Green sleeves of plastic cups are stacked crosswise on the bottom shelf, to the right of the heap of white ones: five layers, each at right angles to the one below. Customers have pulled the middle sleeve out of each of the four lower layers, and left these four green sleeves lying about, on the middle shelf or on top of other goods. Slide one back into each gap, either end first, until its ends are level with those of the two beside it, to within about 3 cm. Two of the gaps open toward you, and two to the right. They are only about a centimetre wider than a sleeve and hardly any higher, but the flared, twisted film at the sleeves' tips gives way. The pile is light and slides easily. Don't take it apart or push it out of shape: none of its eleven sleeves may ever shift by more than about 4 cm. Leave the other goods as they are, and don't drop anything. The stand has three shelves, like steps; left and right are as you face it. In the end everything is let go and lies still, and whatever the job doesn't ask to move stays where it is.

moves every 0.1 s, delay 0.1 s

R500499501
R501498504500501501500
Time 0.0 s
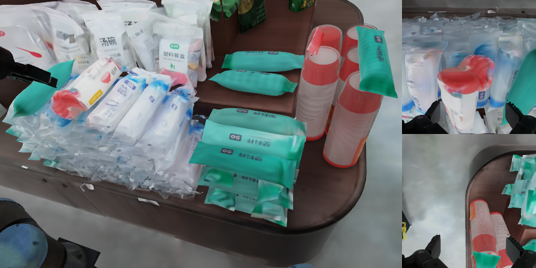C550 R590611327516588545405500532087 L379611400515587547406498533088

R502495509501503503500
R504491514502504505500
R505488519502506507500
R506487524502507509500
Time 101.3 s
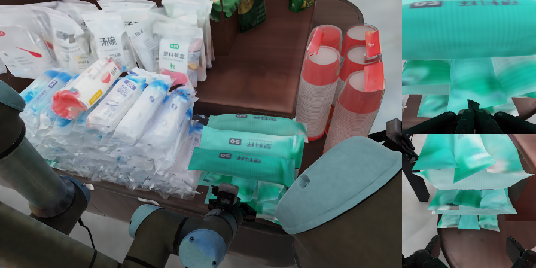C550 R576676354437574524535501594088 L501688341524572565594500465000

L505501515
L504501511
L503501508
L498494494
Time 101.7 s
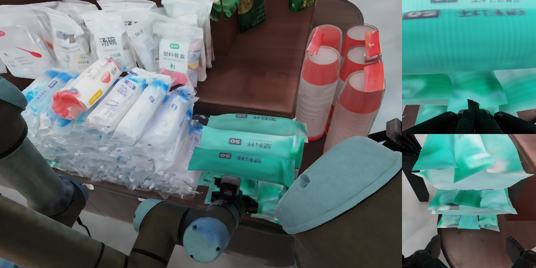C550 R576676354437574524535501594088 L503688346524572565594500465000

L492486481
L486471463500500500540
L484462456500500500540
L482456451500500500540
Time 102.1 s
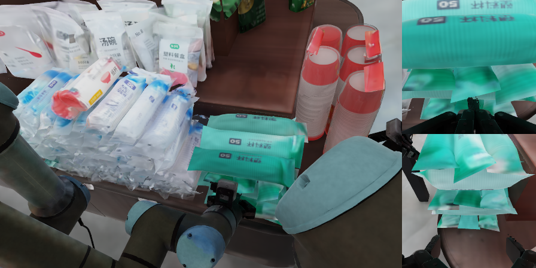C550 R576676354437574524535501594088 L500682338524572565594501465007

L482457451500500500540
L481457451500500500540
L482457451500500499540
L488472468499500500537
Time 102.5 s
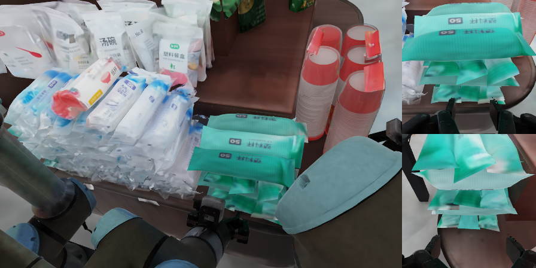C550 R576676354437574524535501594088 L492664319524572565594501465063

L495488486499500500525
L499501500500500500512
hold
hold
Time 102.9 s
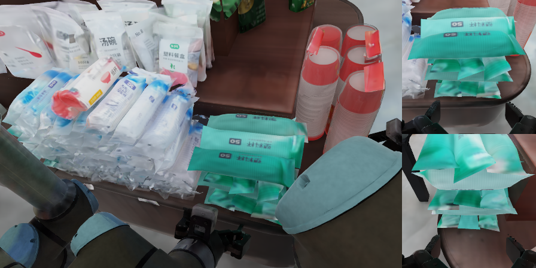C550 R576676354437574524535501594088 L491661315524572565594500465087

hold
hold
hold
hold
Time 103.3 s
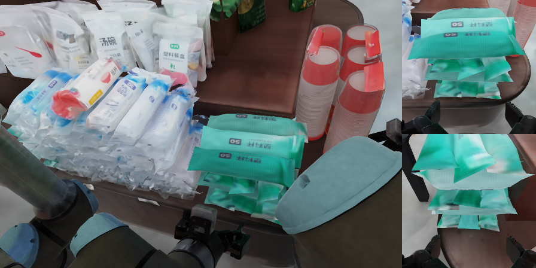C550 R576676354437574524535501594088 L491661315524572565594500465087

hold
hold
hold
hold
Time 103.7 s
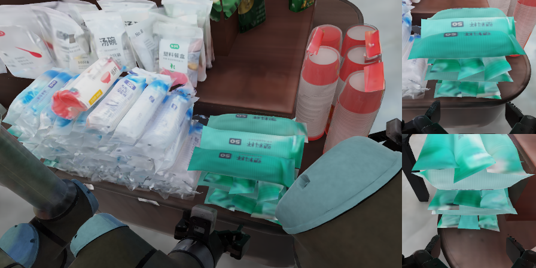C550 R576676354437574524535501594088 L491661315524572565594500465087

hold
hold
hold
hold
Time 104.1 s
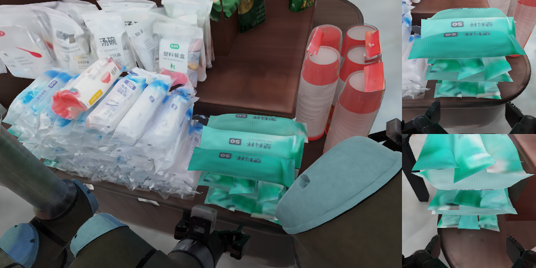C550 R576676354437574524535501594088 L491661315524572565594500465087

done
